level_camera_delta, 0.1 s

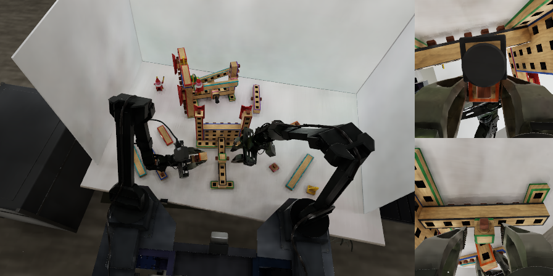R 114 905 440, -50 86 -1, -2 -2 -100, 43. L -14 912 435, 90 36 26, -18 -25 95, 31. Camera 996, 1 87 50, 100 -1 0

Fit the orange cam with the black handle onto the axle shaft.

R499499495500499500499 L500509494498501501469
